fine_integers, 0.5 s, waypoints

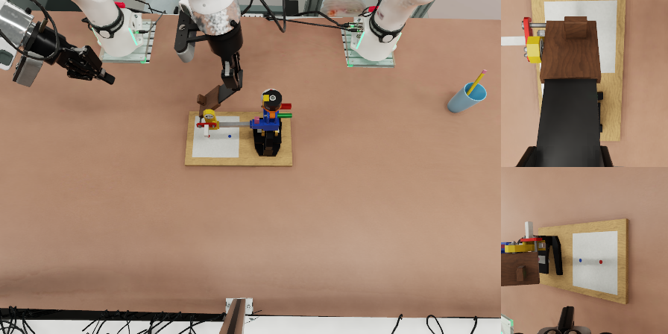R 398 -350 337, 9 67 -73, -1 -74 -68, 0. L 403 -14 353, 4 14 -99, -100 2 -4, 55. Camera 840 27 936, -32 0 -95, -1 100 0
39792,-34972,33718,-23981,522,-1075,0,40349,-1436,35311,-21162,21472,1084,5529

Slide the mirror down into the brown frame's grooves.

39792,-34988,33711,-23995,528,-1081,0,40140,-1569,34751,-21281,21368,780,1523
